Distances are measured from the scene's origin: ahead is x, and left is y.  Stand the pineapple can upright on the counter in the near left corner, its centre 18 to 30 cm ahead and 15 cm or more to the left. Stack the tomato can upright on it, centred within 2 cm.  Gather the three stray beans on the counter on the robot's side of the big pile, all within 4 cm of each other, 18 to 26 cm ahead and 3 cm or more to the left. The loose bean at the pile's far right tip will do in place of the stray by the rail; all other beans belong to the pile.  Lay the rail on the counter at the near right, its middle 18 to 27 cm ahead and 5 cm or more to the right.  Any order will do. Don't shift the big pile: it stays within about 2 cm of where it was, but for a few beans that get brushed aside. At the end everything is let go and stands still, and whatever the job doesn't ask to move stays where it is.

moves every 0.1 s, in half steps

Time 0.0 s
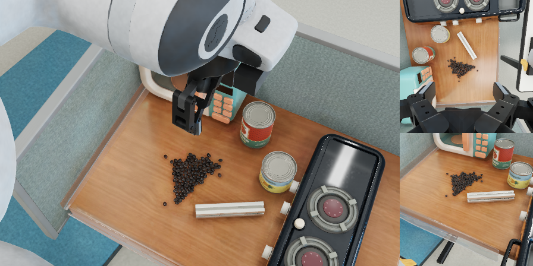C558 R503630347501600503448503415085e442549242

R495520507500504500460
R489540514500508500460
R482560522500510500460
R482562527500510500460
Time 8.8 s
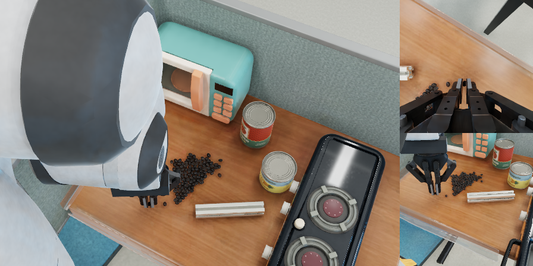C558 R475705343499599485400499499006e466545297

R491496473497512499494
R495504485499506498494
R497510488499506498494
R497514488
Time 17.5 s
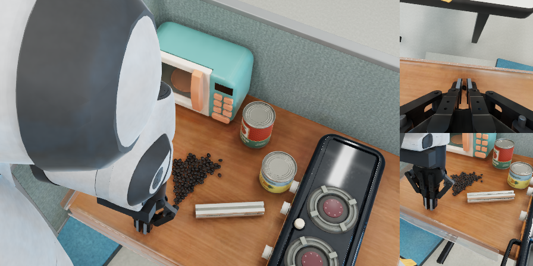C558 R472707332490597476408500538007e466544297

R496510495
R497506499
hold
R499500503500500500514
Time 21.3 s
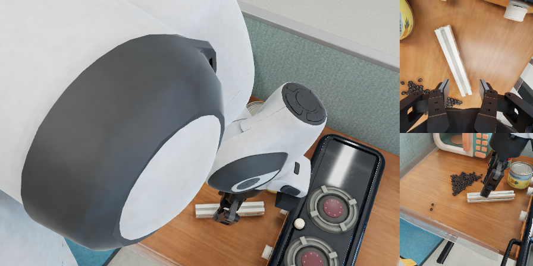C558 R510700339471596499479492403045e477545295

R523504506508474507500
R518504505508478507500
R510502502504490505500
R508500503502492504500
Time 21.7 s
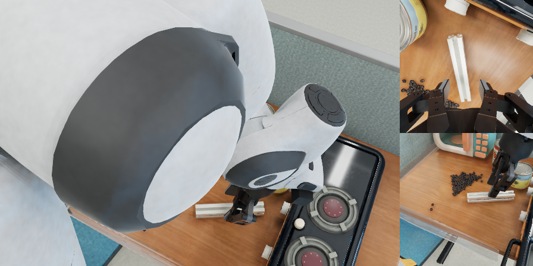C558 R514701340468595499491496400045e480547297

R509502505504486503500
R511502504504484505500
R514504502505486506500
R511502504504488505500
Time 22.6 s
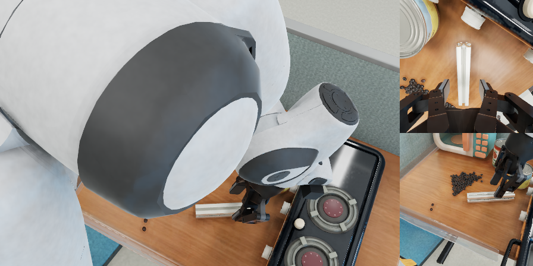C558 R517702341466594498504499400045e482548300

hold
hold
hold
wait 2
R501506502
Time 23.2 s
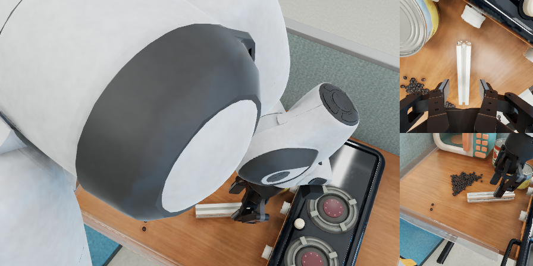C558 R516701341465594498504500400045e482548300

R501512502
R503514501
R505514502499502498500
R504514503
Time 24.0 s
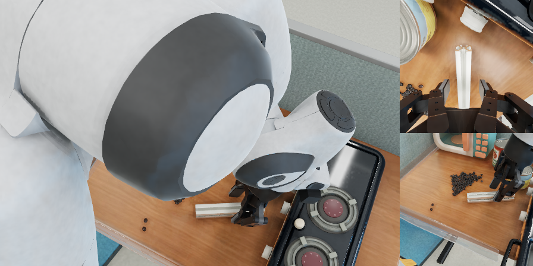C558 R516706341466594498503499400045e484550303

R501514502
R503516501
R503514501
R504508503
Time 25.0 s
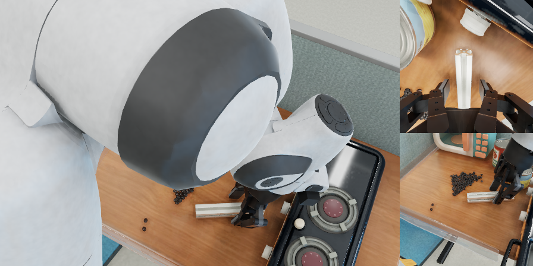C558 R517708341466594498503500400043e486551305

R500502500501500502460
R500502500501500502460
R501502502500500500469
R501500502500500500478
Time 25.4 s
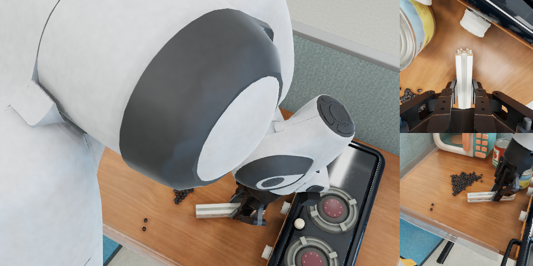C558 R517708341465594499503500400021e486551305

R500500500500500500479
R499478498500500500479
R499454498500500500479
R499456498
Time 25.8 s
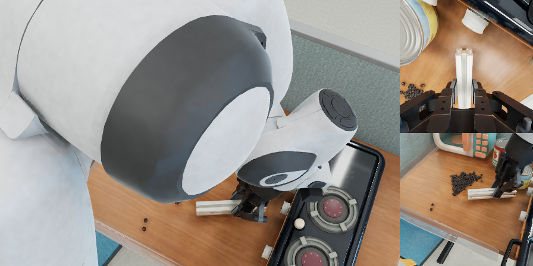C558 R517703341466594499503500400021e484550302

R497480499
R498506496
R500506500
R502496504
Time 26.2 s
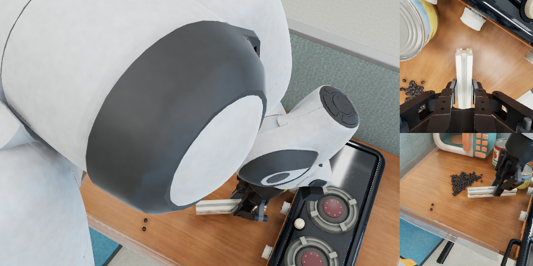C558 R517702341466594499503500400021e483549300

R499496503
hold
hold
hold
R482500491500510500490
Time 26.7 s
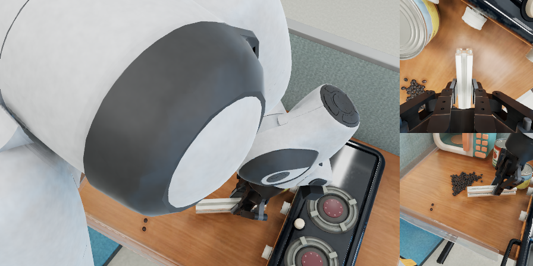C558 R516702341465594499502500400021e482548300

R463500483500520500490
R447502473499526498490
R442500473499526498490
R446502471501528497490
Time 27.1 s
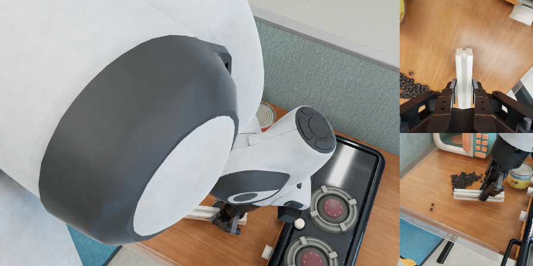C558 R506702336465594505483499401021e478546295

R448502467502528499490
R457502458502528499490
R466500452500528500490
R504500454499528498490
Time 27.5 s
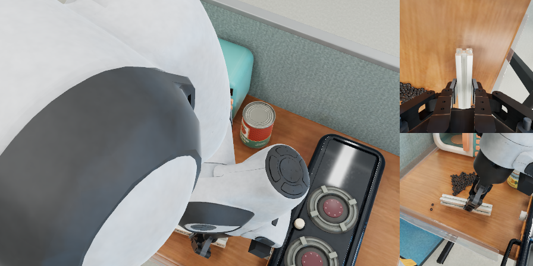C558 R498703328467594512465500406021e474543289

R534500457499528498490
R536500478502516499490
R528502484500512500490
R525504488498516501490
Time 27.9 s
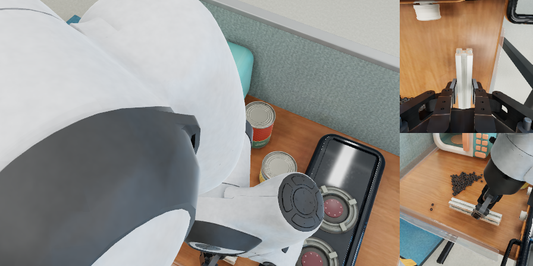C558 R504702322470594517450500413021e475543286

R536504482500516500490
R526502485500510500490
R513510494500506500490
R508516498
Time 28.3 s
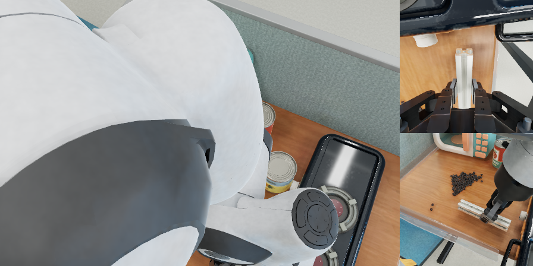C558 R508703319471594519444500417021e477543286

R510520497
R510516497498502501490
R508514498
R507514496
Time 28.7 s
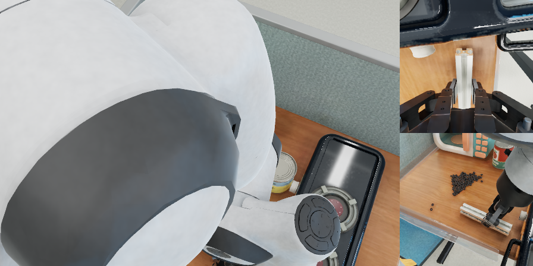C558 R509706318471594519443499418021e480545290

R508514498500502500490
R506508499
R503504501
R502502499500500500519
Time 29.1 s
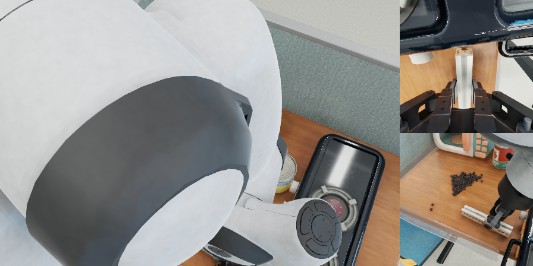C558 R510707318471594520442500418021e481546292

R502502499500500500519
R502502499500500500519
R502502499500500500511
hold
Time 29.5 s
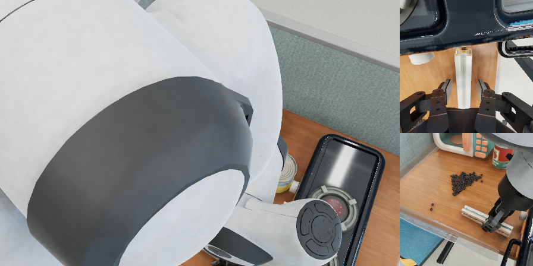C558 R510708318471594520442500418040e481546292

hold
hold
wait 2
R500478500499500498500
R501456502
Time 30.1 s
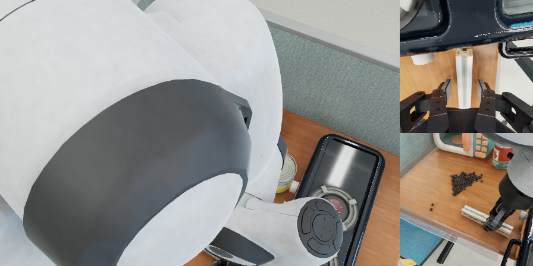C558 R511706318472594519443500418040e480545290

R510442515496500493540
R516448528494500492540
R526464541491500491540
R529472546491502491533
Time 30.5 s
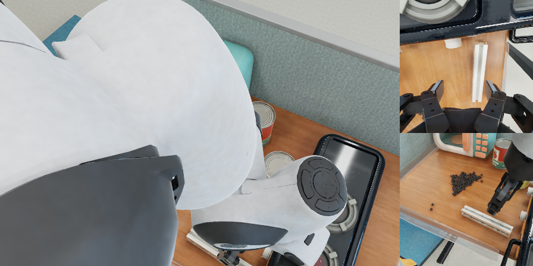C558 R515696325478596516442500418066e472542281

R530474548491502491524
R530476548491500491515
R531480550493500490506
R533484549494502492500
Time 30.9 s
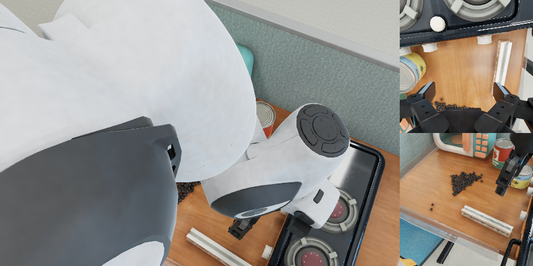C558 R522692335485598511442500419085e472542283

R534488548491502491500
R535488550491500491500
R533492550491500491500
R533494549492500493500
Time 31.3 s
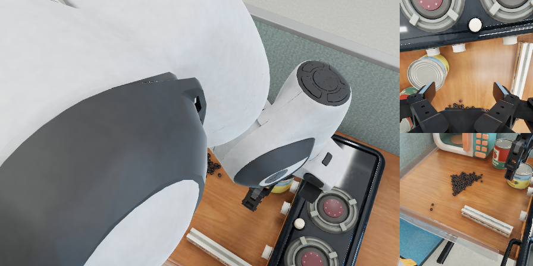C558 R529690345492599506442500419085e475543288

R521498530495500494500
R519498524496502495500
R518500523496502495500
R522500532495500494500
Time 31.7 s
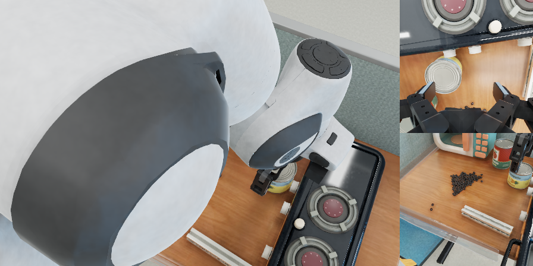C558 R534689351495600503441500419085e478545292

R513500522
R509500514496500497500
R510498511498502496500
R511500514
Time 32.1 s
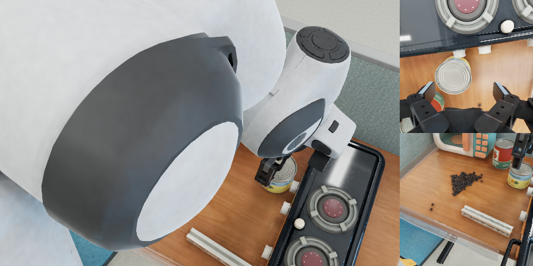C558 R536690355497600502441500419085e479546295

R509502514496500497500
R508500512
R508500512496500497500
R510500511
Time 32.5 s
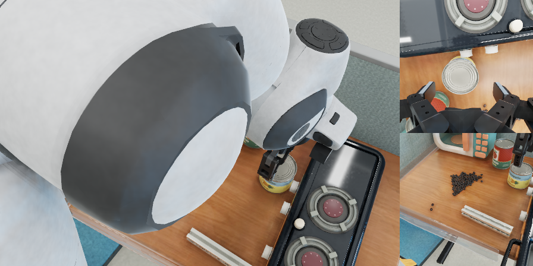C558 R537690358499600500441500419085e480547297

R507500505
hold
hold
hold
hold
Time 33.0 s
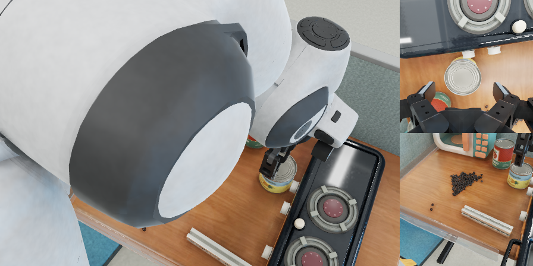C558 R538690358499600500441499419085e481547298

R500504500
R501510502
R503512501
R504516505
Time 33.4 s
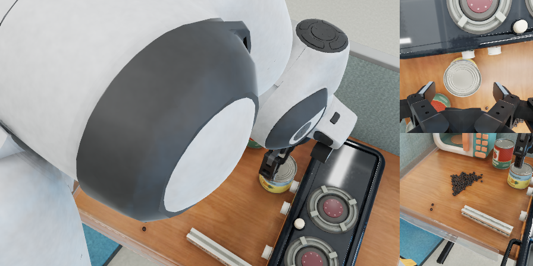C558 R538692358499600500441499419085e482548299

R504514505
R504514503501500497500
R502514504
R501514502
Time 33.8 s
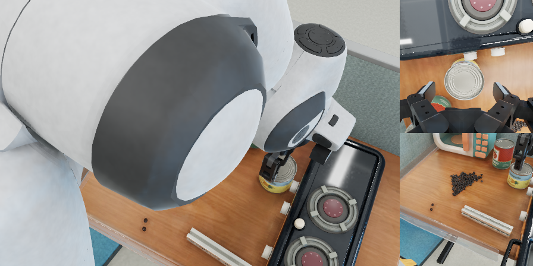C558 R539694359500600500441500419085e483549301

R500514500
R501514502
R501516502
R501514502
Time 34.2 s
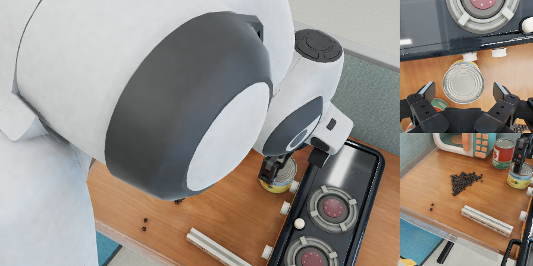C558 R539697358500600500441500419085e484550303

R501514502
R501514502
R501514502
R501516502
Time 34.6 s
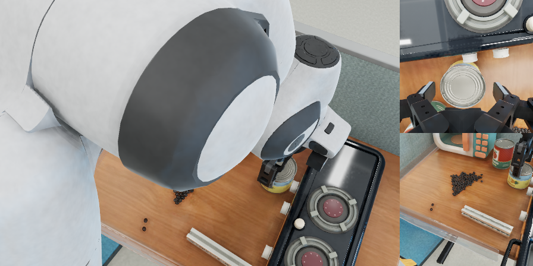C558 R538699358500600500441500419085e485551304

R502514504
R501514502
R501514502
R501516502
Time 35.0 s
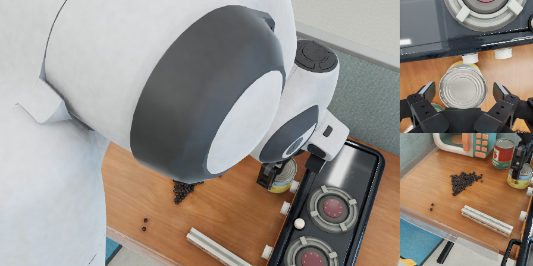C558 R538702358500600500441500419085e486552306

R501514502
R504516503
R504514503
R501512502
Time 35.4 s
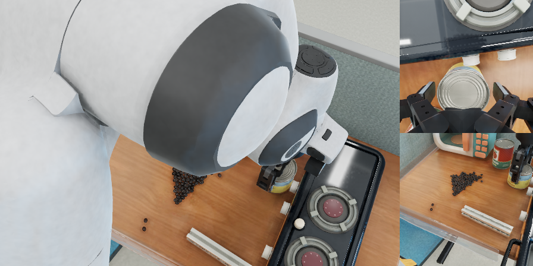C558 R539704358500600499441500419085e488553308

R501508502
hold
hold
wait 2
R500502500500500500460
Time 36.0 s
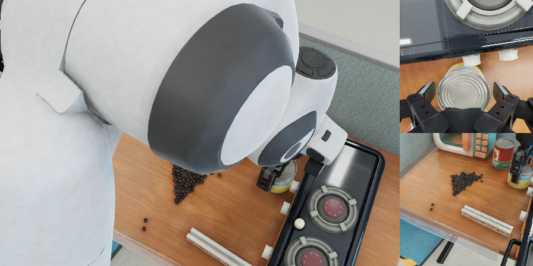C558 R539705359500600500441500419083e488554308

R500502500500500500460
R500500500500500500460
R501500502500500500460
R500500500500500500460
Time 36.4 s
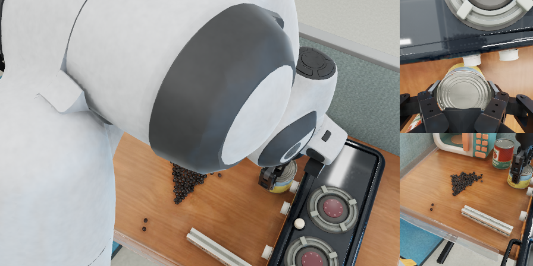C558 R539705359500600500441500419065e488554308

R500500500501500502460
R500486500500500500460
R500474500
R497458499
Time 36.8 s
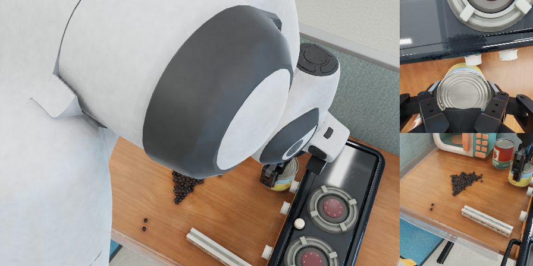C558 R539702359500600500441500419064e487553307

R496452497
R497470495
R498490496
R496504497
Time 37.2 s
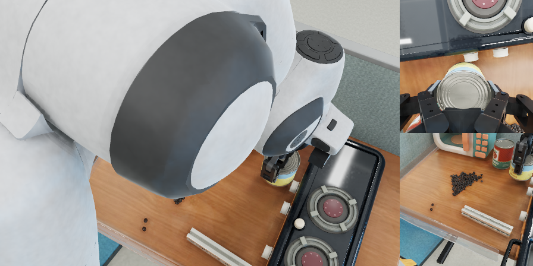C558 R539697359500600500441500419064e484550303

hold
hold
hold
hold
